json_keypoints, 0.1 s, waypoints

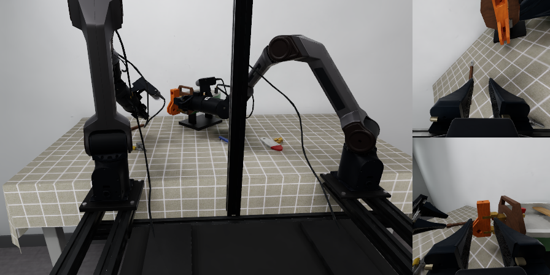R 405 139 140, 73 68 -3, 68 -73 -3, 40. L 371 290 107, 77 -18 -61, -54 -70 -47, 29. Camera -560 126 375, 92 -8 -37, -8 -100 0
{"right": {"points": [317.0, 57.2, 143.5, 383.9, 161.3, 140.8, 425.1, 117.3, 139.2]}, "left": {"points": [278.3, 311.5, 180.1, 357.4, 272.5, 95.0, 383.9, 307.3, 118.1]}}

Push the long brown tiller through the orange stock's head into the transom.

{"right": {"points": [313.3, 49.7, 153.9, 380.6, 153.6, 154.1, 421.8, 109.3, 152.8]}, "left": {"points": [293.3, 319.6, 187.4, 360.2, 316.5, 84.9, 385.7, 348.4, 112.3]}}
